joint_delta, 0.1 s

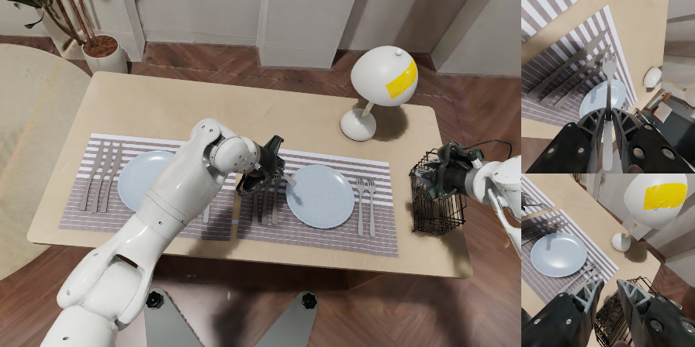R joints -17 -10 16 -88 41 38 38, 525 -420 224, 60 14 -79, 58 -75 31, 27. L joints 38 -85 -48 -63 -144 9 68, 548 -104 125, 24 -60 -77, 67 -47 57, 9. Camera 148 9 849, 48 -7 -88, 1 -100 9

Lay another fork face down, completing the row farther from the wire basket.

R543454478582362482610501 L505539526467525549514491
